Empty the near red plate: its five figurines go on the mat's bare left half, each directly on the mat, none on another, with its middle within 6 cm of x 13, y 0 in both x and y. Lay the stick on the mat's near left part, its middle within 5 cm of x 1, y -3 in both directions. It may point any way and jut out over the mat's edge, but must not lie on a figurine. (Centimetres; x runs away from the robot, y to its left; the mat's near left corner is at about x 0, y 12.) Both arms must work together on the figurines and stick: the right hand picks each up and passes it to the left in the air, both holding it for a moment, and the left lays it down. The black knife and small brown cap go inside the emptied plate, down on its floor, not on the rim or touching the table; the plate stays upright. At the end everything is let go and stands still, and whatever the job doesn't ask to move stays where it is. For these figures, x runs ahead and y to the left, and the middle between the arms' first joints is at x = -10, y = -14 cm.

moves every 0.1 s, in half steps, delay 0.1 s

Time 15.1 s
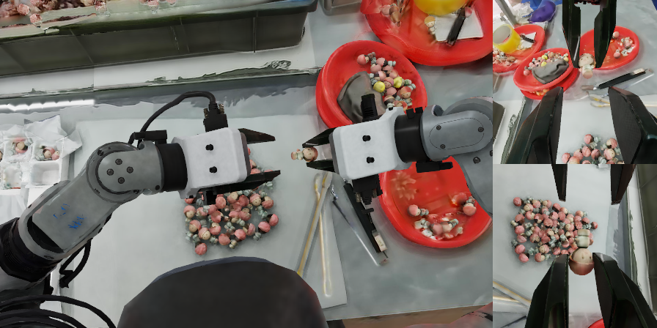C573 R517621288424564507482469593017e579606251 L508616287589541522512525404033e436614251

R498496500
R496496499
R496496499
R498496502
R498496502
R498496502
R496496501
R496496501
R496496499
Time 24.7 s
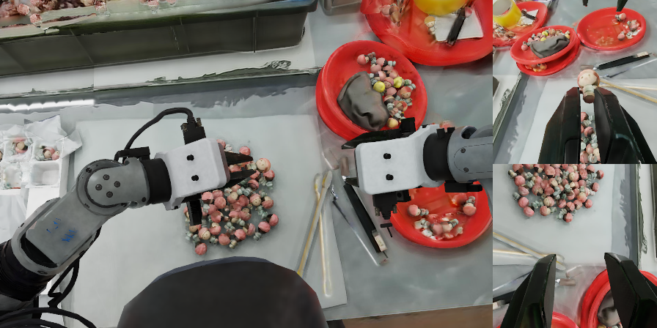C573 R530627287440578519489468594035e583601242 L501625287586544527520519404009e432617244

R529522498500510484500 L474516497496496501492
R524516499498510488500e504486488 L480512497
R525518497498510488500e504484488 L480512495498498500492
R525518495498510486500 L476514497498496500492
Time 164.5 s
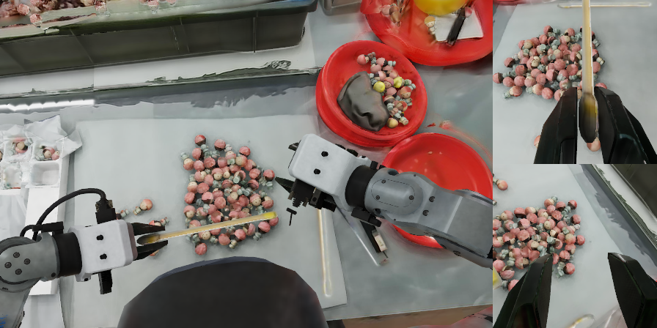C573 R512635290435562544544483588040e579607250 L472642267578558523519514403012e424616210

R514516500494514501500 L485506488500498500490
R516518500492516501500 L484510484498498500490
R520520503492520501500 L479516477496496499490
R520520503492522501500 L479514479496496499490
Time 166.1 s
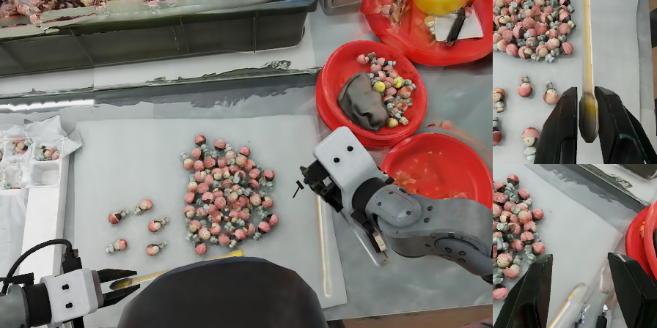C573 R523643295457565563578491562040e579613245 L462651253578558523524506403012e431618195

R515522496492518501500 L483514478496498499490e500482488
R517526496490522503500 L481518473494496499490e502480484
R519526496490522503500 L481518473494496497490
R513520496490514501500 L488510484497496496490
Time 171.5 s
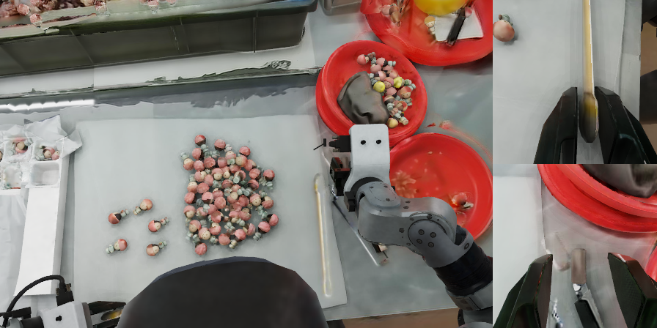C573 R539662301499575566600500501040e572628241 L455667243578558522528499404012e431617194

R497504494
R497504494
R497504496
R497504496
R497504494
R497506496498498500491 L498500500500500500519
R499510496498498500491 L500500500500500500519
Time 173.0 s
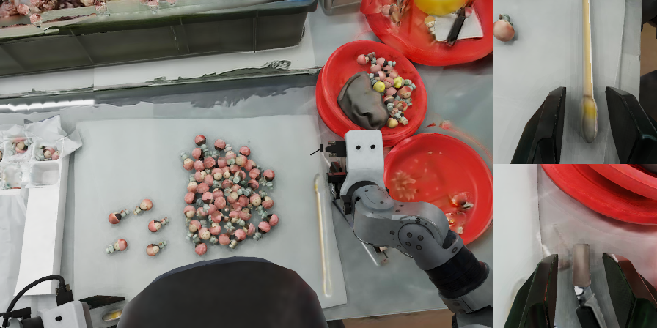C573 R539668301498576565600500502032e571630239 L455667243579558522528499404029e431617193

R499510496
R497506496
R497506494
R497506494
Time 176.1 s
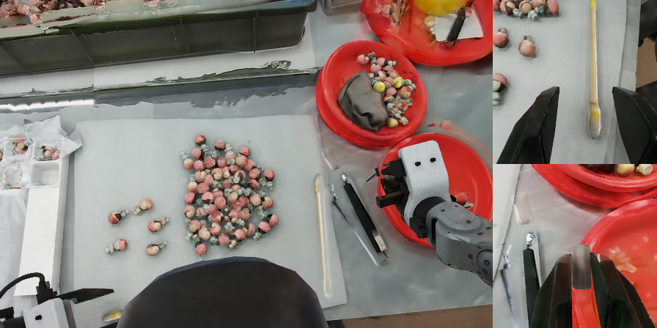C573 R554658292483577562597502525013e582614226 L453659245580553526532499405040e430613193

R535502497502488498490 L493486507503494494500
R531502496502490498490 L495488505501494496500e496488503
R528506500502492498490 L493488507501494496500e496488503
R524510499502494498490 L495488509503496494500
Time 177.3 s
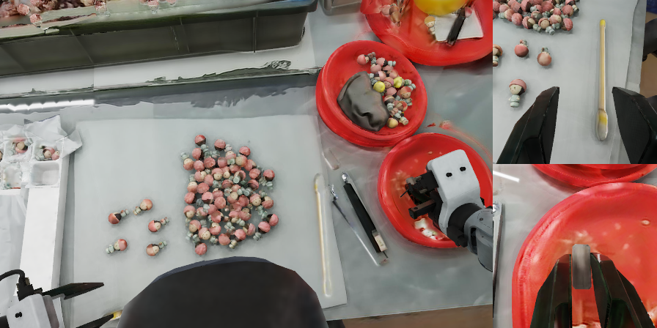C573 R564662290475575561593501537013e583610221 L451654247582547532537499407040e429611193

R507516493 L495492505e493488505
R505512495 L497494506503496496500
R504512497 L497494506503496496500
R504512497498498498490 L497494504
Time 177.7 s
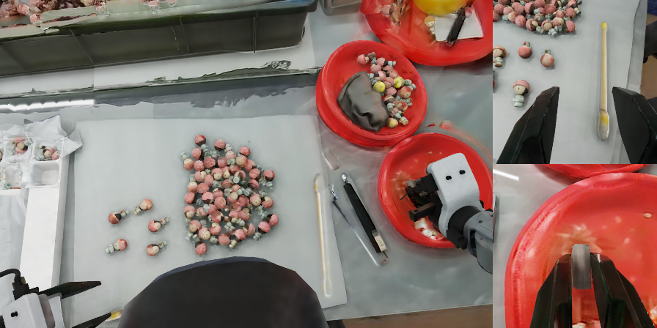C573 R564664290475575561593501537013e582611221 L451653247582546533538499407040e428610194

R504512497 L497494504503496496500
R504512497 L495494505
R504510499 L495494505
R503512496 L495494505
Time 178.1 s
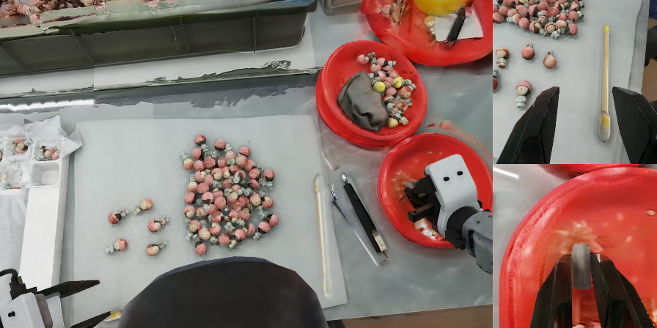C573 R565666290475576560593501538013e582611221 L450653248583545534539498408040e429610194

R503512496 L495494505502498498500
R503512496 L495492505502498498500
R504510497 L495494505e495490505
R504508497 L497496504e495490505
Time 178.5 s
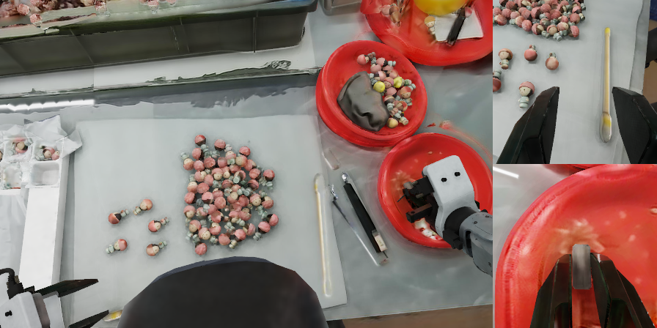C573 R564667290475576560593501538013e582612222 L450652248583544535540498408040e428609194

R504504497
R503502496
R503502496
R503502496
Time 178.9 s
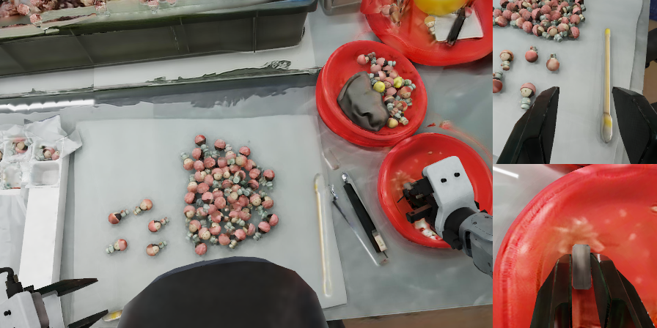C573 R565668290475576560593501538013e582613222 L450652248583544535539499408040e428608194

R503502496
R503502496
R503502496
R503502496
hold
R502502498500502500515
R500500500500500500515
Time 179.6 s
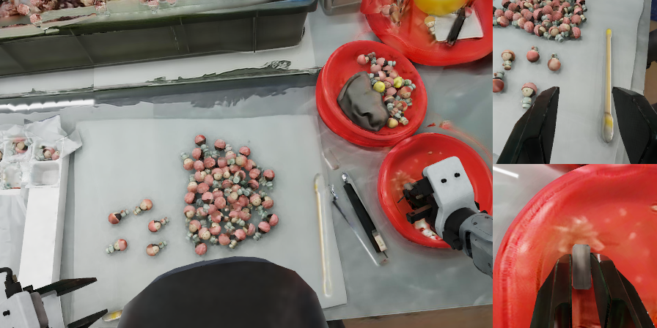C573 R565668290475576560593501537013e582612222 L450652248583544536540499408040e428608194

R500500500500500500512
hold
hold
hold
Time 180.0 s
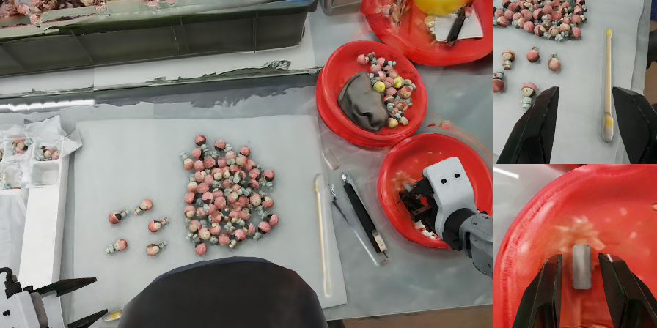C573 R565668290475576560593501537026e582612221 L450652248583543536540499408040e428608194

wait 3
R500484500
R500470500
R477450491502500500516
R454442482502500502516
R446456479501500504509
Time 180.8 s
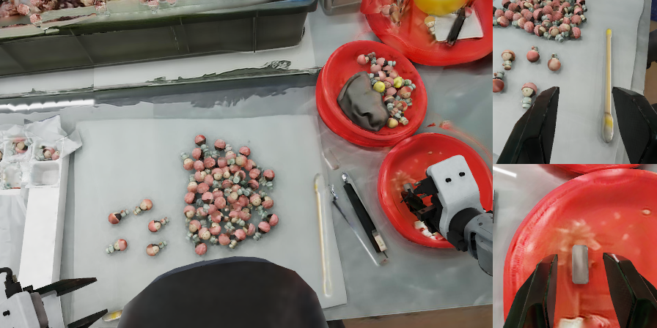C573 R564663288476576561593499537037e583610220 L450652248583543536540499408040e428608194

R454474484
R464490485
R468496484
R468498482
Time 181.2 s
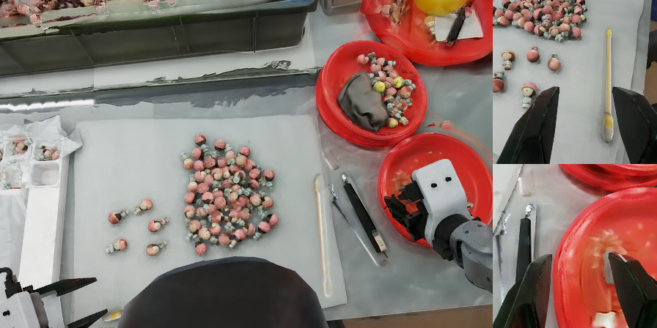C573 R556658286475575561593500537041e582609218 L450652248583543536540499408040e428608194

R470500482
R470502482
R472502482
R478502485500500502500
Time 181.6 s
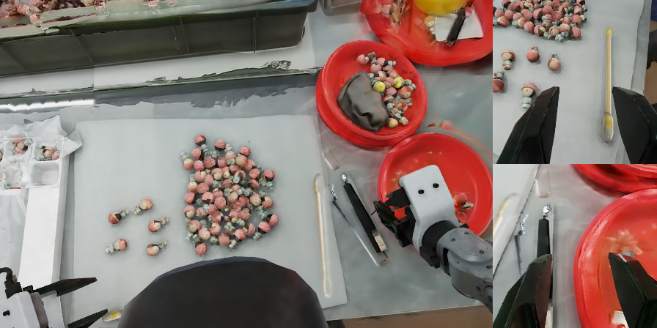C573 R552658284476575562593499537041e582609218 L450652248583543536540499408040e428608194

R480504485
R484508486
R484508486
R486510486
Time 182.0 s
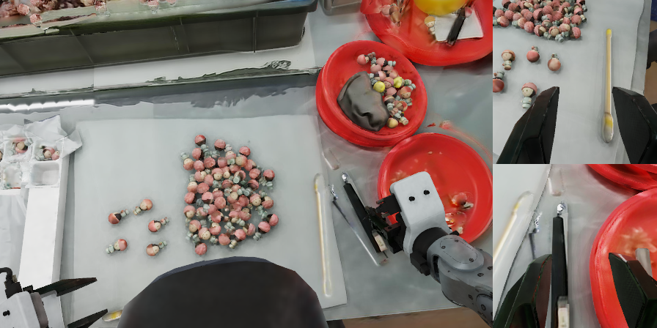C573 R549658282475574562593500537041e581611216 L450652248583543536540499408040e428608194

R486508486
R488508486
R490508487
R489508489e503492496
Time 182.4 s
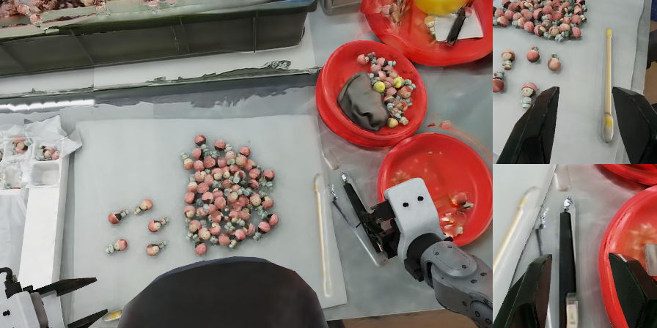C573 R548659280475574562593500537041e581611216 L450652248583543536540499408040e428608194

R489506489e502490498
R487506488
R487506490
R489504491
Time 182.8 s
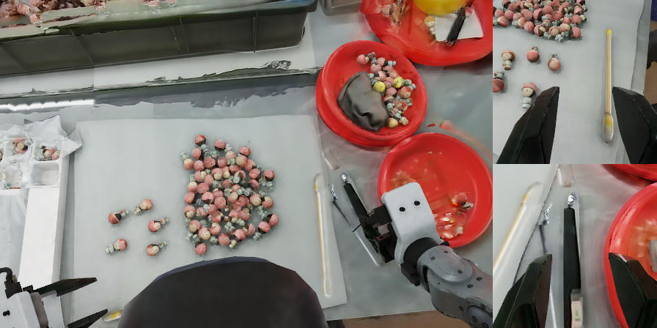C573 R547660279476574562593500537041e581610215 L450652248583543536540499408040e428608194

R493506491
R495506491
R497510492
R497510490e502490498
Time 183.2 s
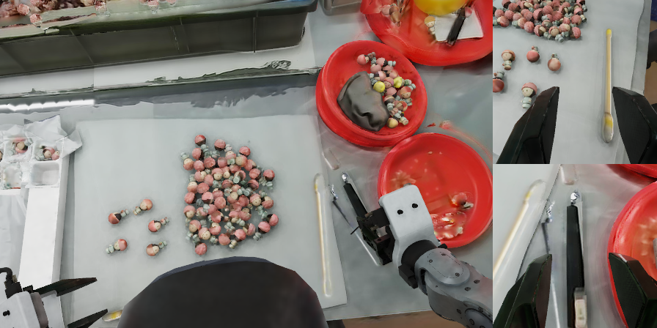C573 R546660278476574562593500537041e581610215 L450652248583543536540499408040e428608194

R497512490e502490498
R497512490
R499508494
R499506494
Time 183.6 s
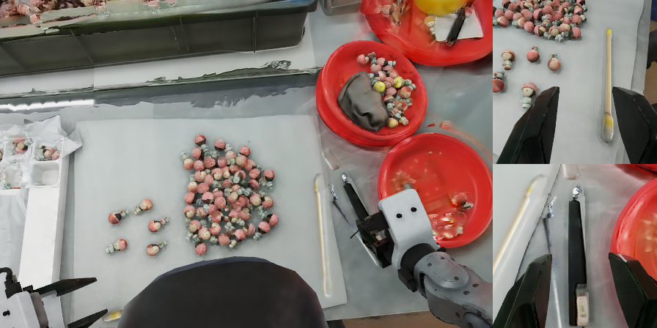C573 R546661277475574562593500537041e581609214 L450652248583543536540499408040e428608194

R497504496
R497504496
R497504494
R497504496
R497504496
R497504496
R497504496
R497504496
R497504496
R497502496
R496502497
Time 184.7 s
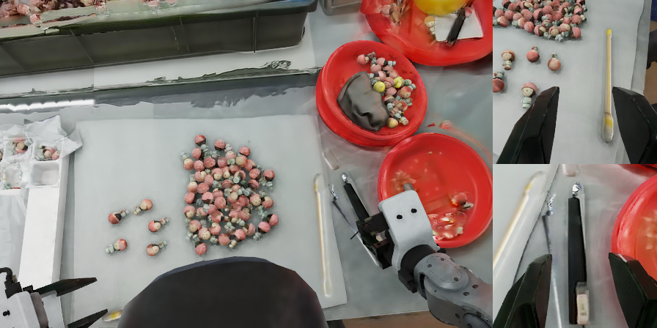C573 R547662277475575562593500537041e581609214 L450652248583543536540499408040e428608194

R496502497
R496502497
R498502498
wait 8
R498504498500500500489
R496506497500498500489
R497514496500498500494
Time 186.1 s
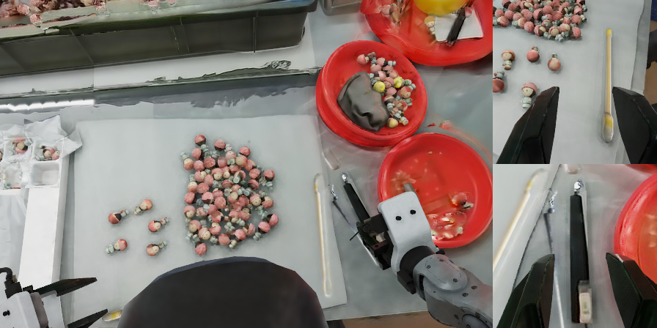C573 R546662276475575562593501537034e581609214 L450652248583543536540499408040e428608194

R497518496
R498522498
R498524498
R500524498
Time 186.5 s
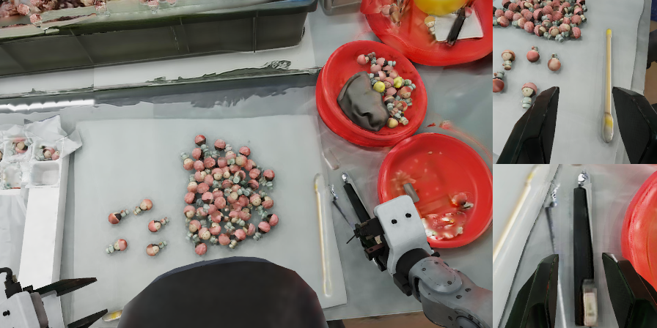C573 R546665276475575562593501538031e580611214 L450652248583543536540499408040e428608194

R500522498
R500516498
R498512498
R498506498e503494506
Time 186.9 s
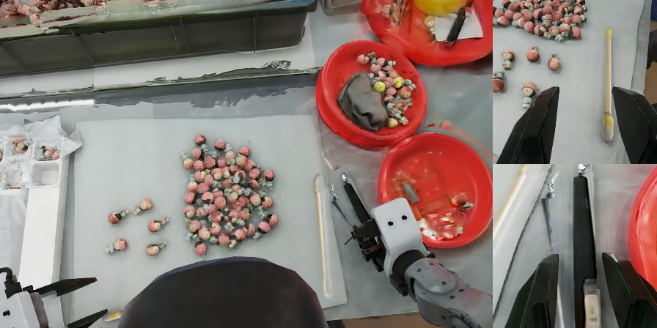C573 R546669276475575562593501538031e580613214 L450652248583543536540499408040e428608194

R500506498e505494507
R501504496
R501504496
R501504496498500500468
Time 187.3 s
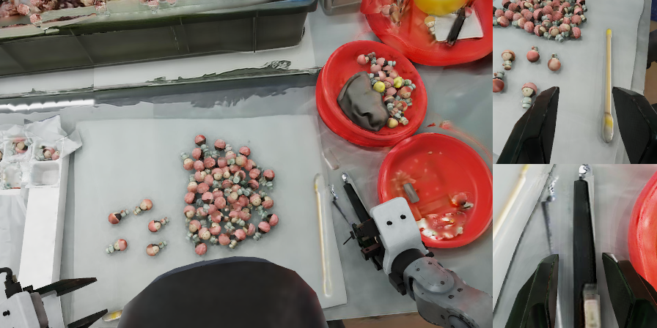C573 R546669277474574563592500538031e580612214 L450652248583543536540499408040e428608194

R501504496498500500468
R499504494496500499482
R499504494496500501483
R499504494496498499483
R501504494498498500483
R500492498
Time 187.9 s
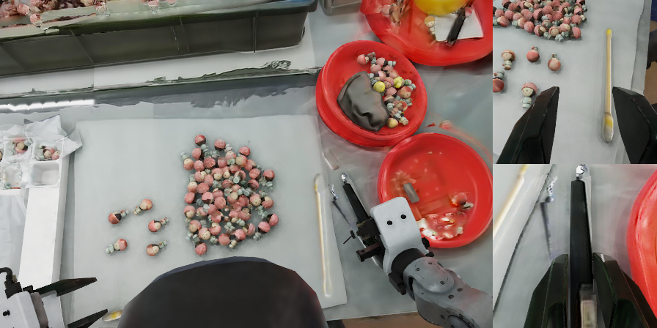C573 R546669277475573563593500538017e580612215 L450652248583543536540499408040e428608194

R500482502
R513460512
R521442521
R528450520
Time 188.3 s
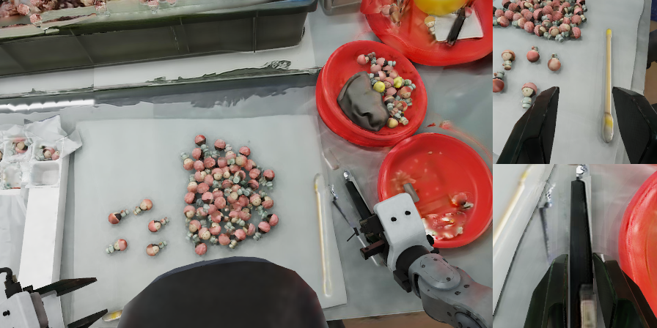C573 R547665278475574562592500538017e581610215 L450652248583543536540499408040e428608194

R526464520
R528476516
R532480514
R533480512
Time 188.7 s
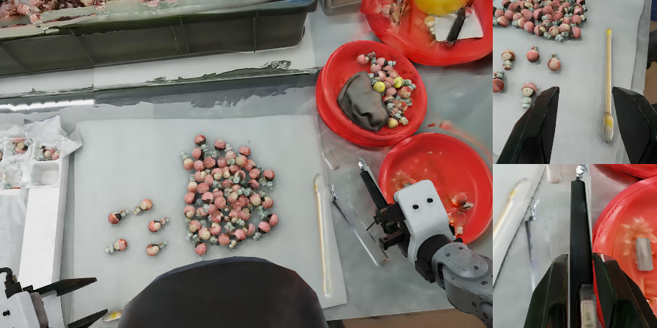C573 R552660280474575561592500539017e583605216 L450652248583543536540499408040e428608194

R530480514
R532486514
R534492515
R538496515
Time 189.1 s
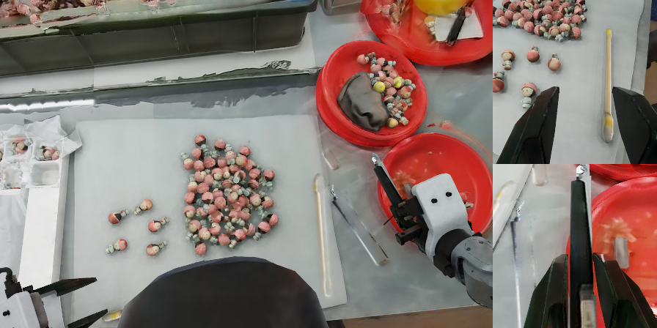C573 R556658281473575561592501539017e583602215 L450652248583543536540499408040e428608194

R540496515
R541496513
R539496513
R529496512
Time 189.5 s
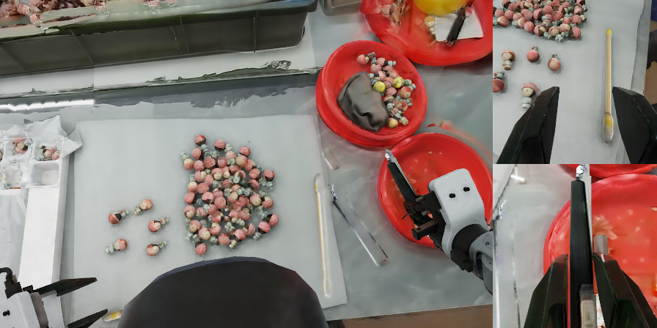C573 R562658283473574561592502538017e583602215 L450652249583543536540499408040e428608194

R527498512
R525500511
R527502512
R525502509
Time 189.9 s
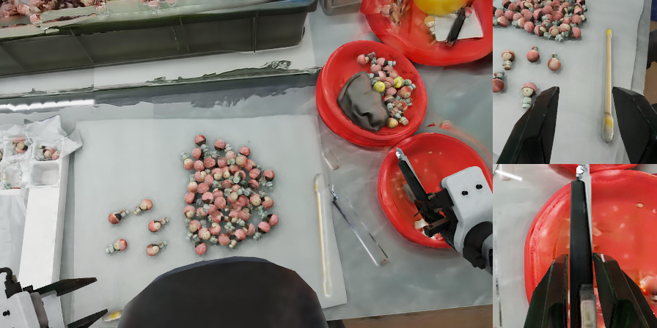C573 R566658284474575561592502538017e583602216 L450652249583543536540499408040e428608194

R523502509
R521500509
R519500509
R519500509
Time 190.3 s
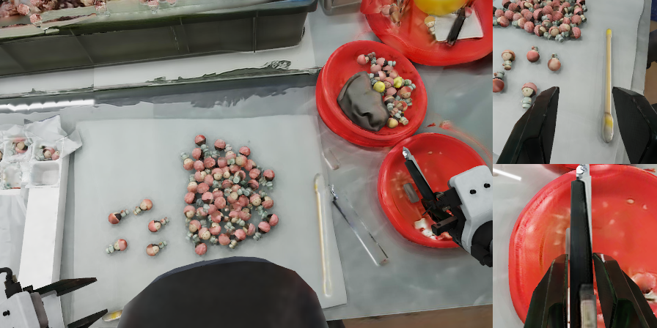C573 R569660284474575561592502538017e583602216 L450652249583543536540499408040e428608194

R517500508
R517498508
R515498508
R513498508
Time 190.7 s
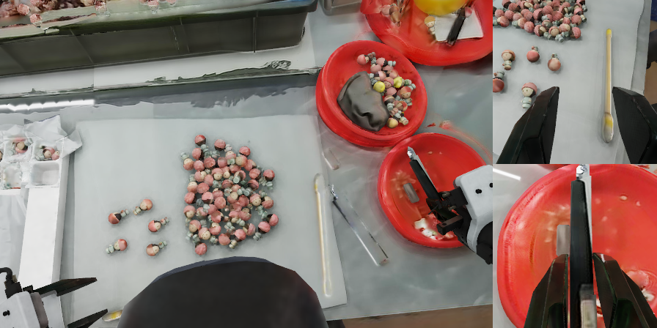C573 R571660285474575561592502538017e583603217 L450652249583543536540499408040e428608194

R511496508
R511496508
R511496509
R513498510
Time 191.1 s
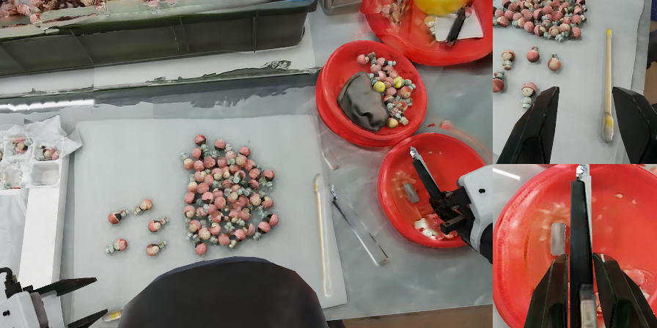C573 R572661285474575561592502538017e583603217 L450652249583543536540499408040e428608194

R513498508
R515498508
R513496508
R513496508
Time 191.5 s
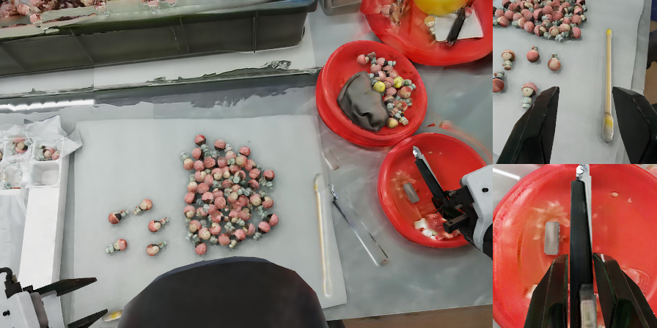C573 R574661285474575561592502538017e583603217 L450652249583543536540499408040e428608194

R513496508
R511496509
R509496507
R505494507
